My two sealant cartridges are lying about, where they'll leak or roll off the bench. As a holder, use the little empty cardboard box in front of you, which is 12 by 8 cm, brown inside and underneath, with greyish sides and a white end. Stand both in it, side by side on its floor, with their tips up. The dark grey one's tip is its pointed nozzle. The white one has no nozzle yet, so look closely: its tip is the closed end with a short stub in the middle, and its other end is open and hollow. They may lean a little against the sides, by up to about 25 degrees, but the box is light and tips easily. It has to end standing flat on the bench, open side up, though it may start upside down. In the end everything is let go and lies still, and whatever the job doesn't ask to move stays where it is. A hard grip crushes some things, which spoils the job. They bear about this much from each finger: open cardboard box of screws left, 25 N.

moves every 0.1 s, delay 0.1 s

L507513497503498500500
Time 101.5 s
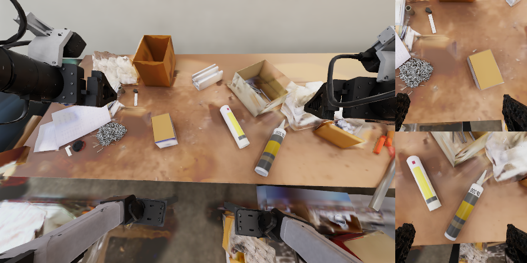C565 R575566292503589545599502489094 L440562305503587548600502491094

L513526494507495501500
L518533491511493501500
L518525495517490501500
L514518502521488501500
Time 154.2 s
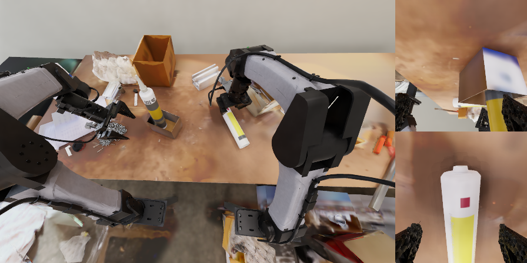C565 R536624330499600502594500533080 L433614308555583494508503600093

R503499492496499499500
R503500495
R501500497
hold
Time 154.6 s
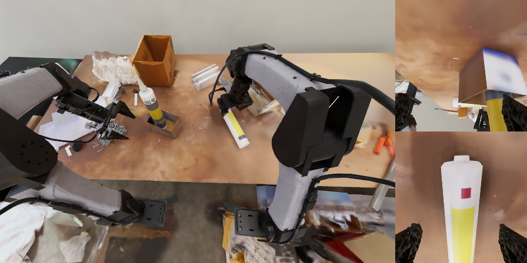C565 R536624328500600499594501534080 L433614308555583494508503600093

hold
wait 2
R501511500
R502520499
R503526499
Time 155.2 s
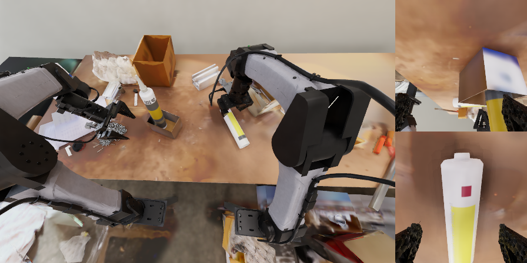C565 R536625327500600497594501534080 L433614308555583494508503600093

R502526501
R501522506504501501500
R500520507504501501500
R500516507504501501500
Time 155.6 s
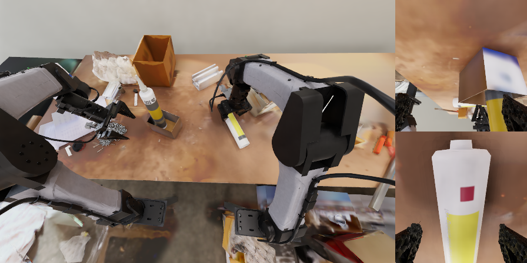C565 R537631326501600496594501534080 L433614308555583494508503600093

R499515506503501501500
R499515505
R500517504
R500518503
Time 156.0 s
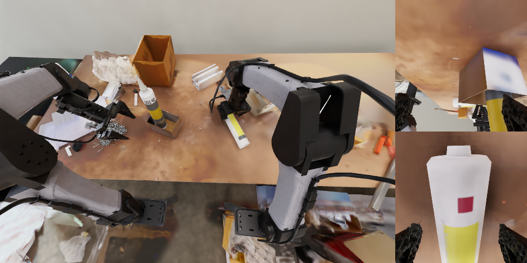C565 R537633327500600497594501534080 L433614308555583494508503600093

R500518502
R500515503
R499511503
R499509503502501500491
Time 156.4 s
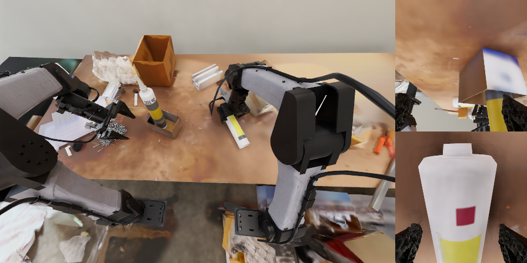C565 R537636327500600497594501534080 L433614308555583494508503600093

R500508503502501500491
R500508502502501501482
R500507502502501500482
R500506501502501500482
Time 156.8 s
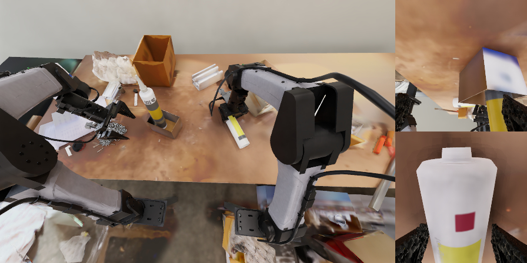C565 R537637327500600497594501534056 L433614308555583494508503600093

R499502503502501500482
R499501502501500500482
R500499502501500500482
R500499501501500500491
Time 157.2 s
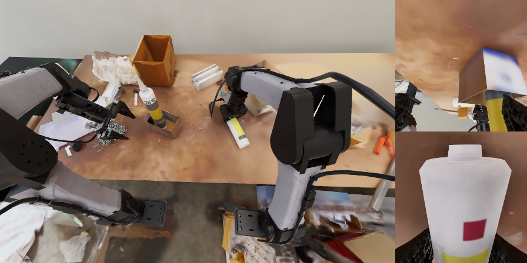C565 R537638327500600498594501534047 L433614308555583494508503600093

R500499501501500500491
R500499501500500500491
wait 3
R499484500501500501490
R499469500
R493457501506498505490
R489445499510497508490
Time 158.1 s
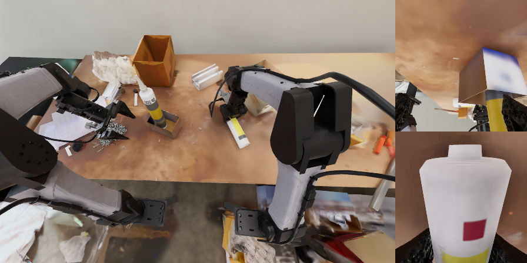C565 R537637328500600499594500534047 L433614308555583494508503600093

R484438495515494512490
R478433493519493515490
R473435495522491518490
R469440498524489520490
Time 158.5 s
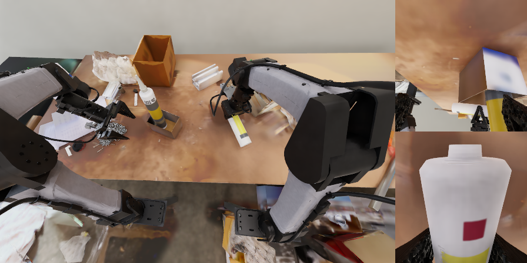C565 R535624325493599511593503535047 L433614308555583494508503600093

R465444500525488521490
R463444501526487522490
R460442503527486522490
R459439505529486523490
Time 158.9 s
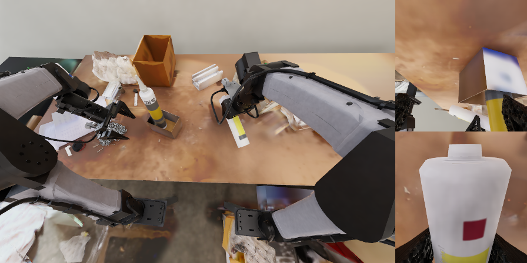C565 R530616323478594527590509542047 L433614308555583494508503600093

R459437505530486523490
R459436505531486523490
R458435505532485524490
R458434506533485524490
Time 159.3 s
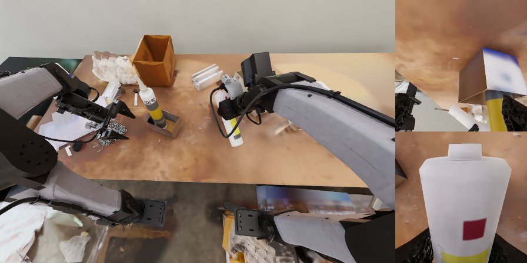C565 R523608321462583542585513551047 L433614308555583494508503600093

R458433506534485524490
R458431505535485525490
R465436506529488520490
R465433505530488521490
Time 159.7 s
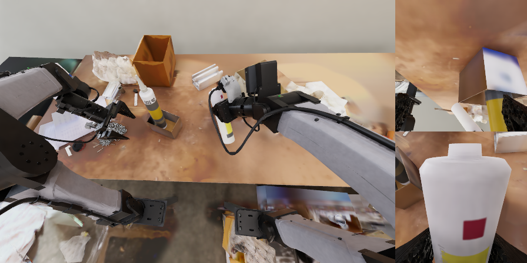C565 R516603321448568552579515560047 L433614308555583494508503600093

R464430504532488522490
R462429500534486525490
R467433500530488521490
R467428501532488522490
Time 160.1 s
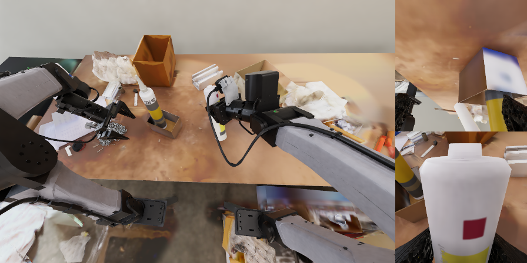C565 R510600321438553558574515566047 L433614308555583494508503600093

R474430501529490518490
R471428497531488519490
R468426494533487521490
R471430494530488519490
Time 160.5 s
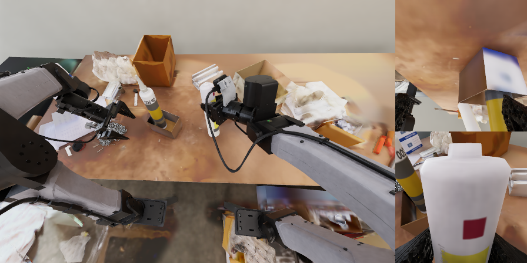C565 R505595322431539561570513570047 L433614308555583494508503600093

R466429491530488519490
R462428490531489519490
R454431487528490517490
R450436485524491514490
